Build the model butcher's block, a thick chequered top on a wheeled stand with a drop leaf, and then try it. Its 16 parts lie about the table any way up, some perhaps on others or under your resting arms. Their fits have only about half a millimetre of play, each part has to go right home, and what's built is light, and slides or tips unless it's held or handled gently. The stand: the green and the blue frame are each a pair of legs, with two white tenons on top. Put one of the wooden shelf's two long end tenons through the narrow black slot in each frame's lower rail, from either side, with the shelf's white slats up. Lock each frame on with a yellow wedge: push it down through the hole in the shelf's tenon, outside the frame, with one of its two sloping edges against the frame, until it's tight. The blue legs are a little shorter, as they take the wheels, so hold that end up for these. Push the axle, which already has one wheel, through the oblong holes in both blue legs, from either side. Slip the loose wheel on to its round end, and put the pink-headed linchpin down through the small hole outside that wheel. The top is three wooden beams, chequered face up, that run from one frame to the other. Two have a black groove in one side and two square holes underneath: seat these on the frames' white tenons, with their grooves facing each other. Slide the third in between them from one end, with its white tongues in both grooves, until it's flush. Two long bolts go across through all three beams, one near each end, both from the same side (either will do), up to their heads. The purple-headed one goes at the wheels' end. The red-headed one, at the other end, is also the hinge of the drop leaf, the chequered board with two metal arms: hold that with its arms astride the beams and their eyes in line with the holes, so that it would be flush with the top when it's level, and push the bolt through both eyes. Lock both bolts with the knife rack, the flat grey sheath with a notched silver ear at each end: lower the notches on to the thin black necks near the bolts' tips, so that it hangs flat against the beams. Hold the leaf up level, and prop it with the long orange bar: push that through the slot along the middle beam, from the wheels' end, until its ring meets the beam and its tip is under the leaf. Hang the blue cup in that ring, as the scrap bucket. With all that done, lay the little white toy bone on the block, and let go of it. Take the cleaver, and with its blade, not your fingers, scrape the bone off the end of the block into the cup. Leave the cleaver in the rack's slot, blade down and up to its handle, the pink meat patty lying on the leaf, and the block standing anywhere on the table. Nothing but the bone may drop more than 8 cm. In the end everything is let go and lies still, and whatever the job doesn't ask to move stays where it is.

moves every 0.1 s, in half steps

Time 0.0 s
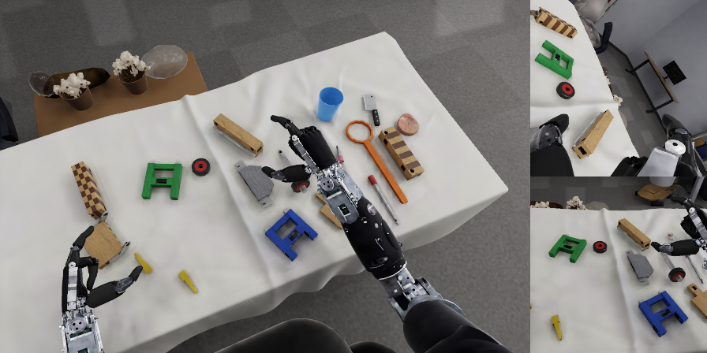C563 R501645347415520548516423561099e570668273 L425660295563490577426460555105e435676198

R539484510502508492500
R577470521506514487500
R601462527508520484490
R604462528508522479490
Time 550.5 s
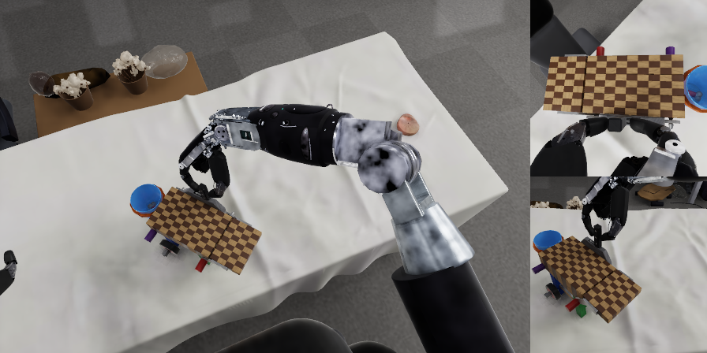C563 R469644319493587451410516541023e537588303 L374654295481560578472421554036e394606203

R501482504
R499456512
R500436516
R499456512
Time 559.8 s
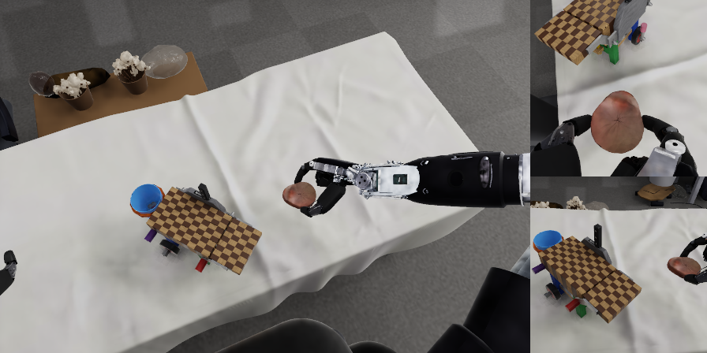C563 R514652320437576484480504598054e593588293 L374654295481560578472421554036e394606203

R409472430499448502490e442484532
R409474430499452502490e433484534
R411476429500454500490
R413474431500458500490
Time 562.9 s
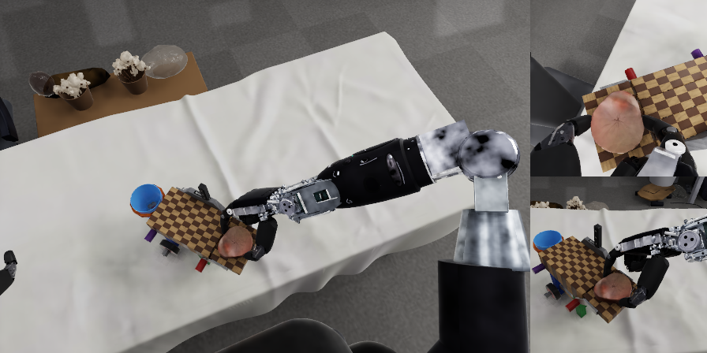C563 R485651297455580460432498573054e566587305 L374654295481560578472421554036e394606203

R500500500502500501524
R500500500502500501524
R500500500500500500518
R500500500500500500505
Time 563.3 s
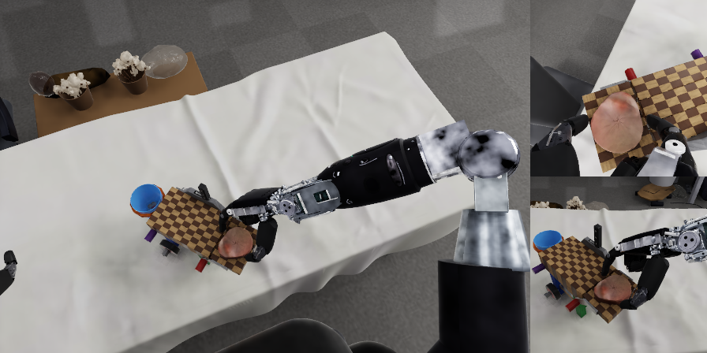C563 R484651297455580460432498573065e566587304 L374654295481560578472421554036e394606203

hold
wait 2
R501490502
R501482502
R503460503
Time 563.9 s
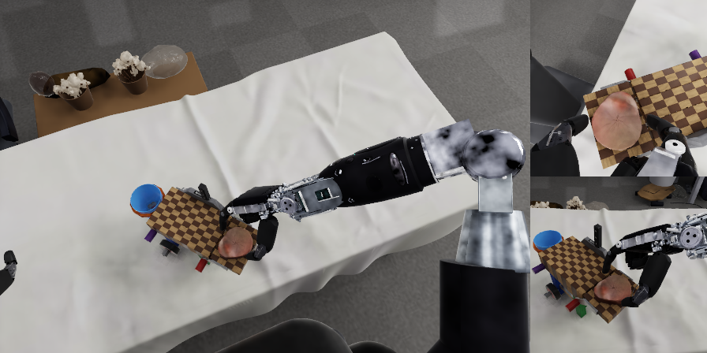C563 R485649297455580460431498573065e567585304 L374654295481560578472421554036e394606203

R505440503
R503458505
R499486502
hold
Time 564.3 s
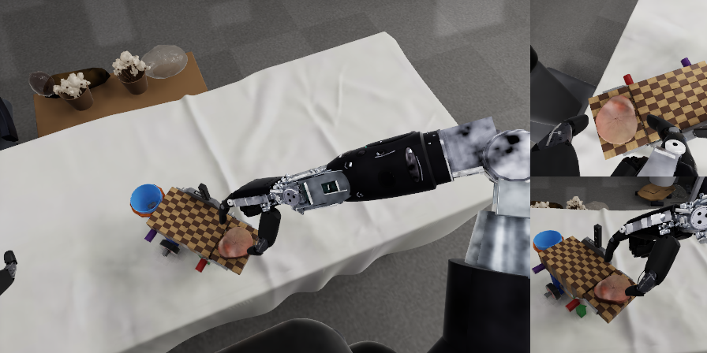C563 R485642298455580460432498573065e571582302 L374654295481560578472421554036e394606203

hold
R511486507498502499500
R523474514500504500500
R551476532502512501500
R575484545500516500500
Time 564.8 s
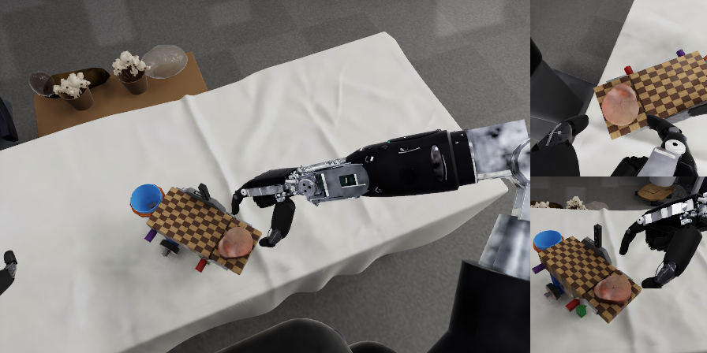C563 R493639302453580462435498576065e578581298 L374654295481560578472421554036e394606203

R588488552500518500496
R589488553502520501500
R589488553502520501500
R589488553499518502500
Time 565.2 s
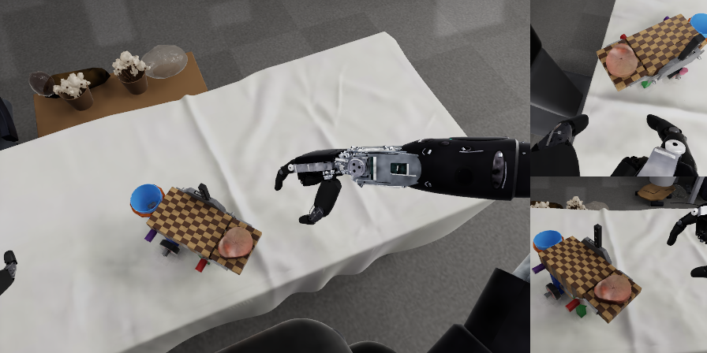C563 R512636312449580468446498584065e593581290 L374654295481560578472421554036e394606203

R578490550499518502500
R567492543502516501500
R537496524502508501500
R512500509
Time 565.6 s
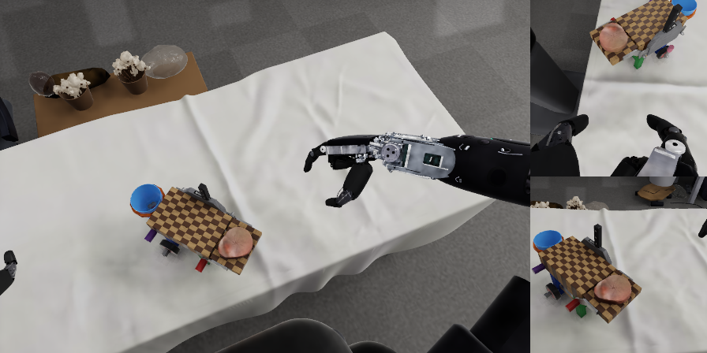C563 R522635319446580473453498588065e600582284 L374654295481560578472421554036e394606203

hold
hold
hold
hold
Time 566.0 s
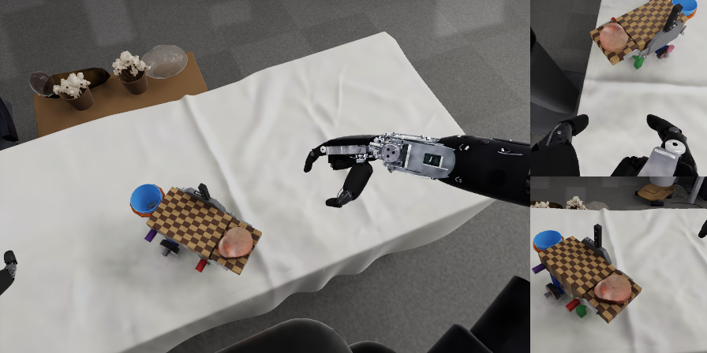C563 R522635319446580473453498588065e600582284 L374654295481560578472421554036e394606203

hold
hold
hold
hold
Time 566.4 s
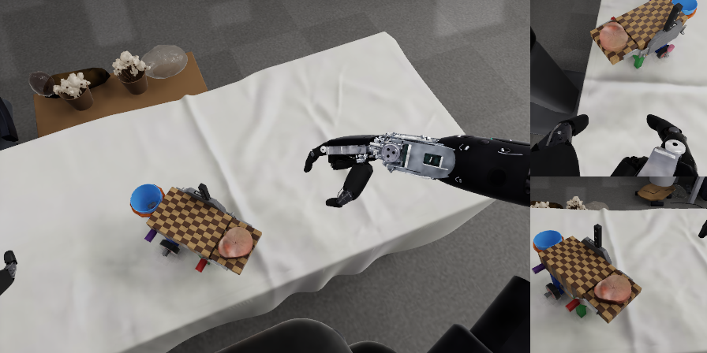C563 R522635319446580473453498588065e600582284 L374654295481560578472421554036e394606203

hold
hold
hold
hold
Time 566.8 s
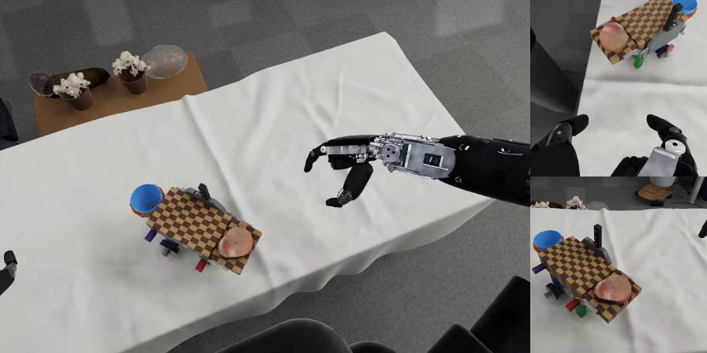C563 R523635319446580473453498588065e600582284 L374654295481560578472421554036e394606203

done
